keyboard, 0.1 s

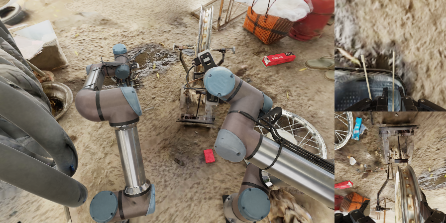R 181 616 557, 14 70 70, -99 4 16, 87. L -261 1053 873, 0 100 0, 27 0 -96, 20. Camera 1092, 0 85 53, 100 0 0

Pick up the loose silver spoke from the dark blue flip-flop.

L> x1
